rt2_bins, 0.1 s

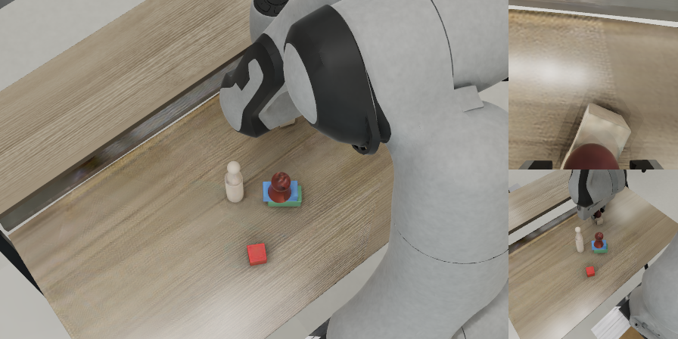R 417 -127 45, -10 -1 -99, 9 -100 0, 46. Camera 65 205 1067, 26 -20 -95, -61 -80 0

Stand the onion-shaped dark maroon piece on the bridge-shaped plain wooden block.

0 128 128 130 128 128 128 53
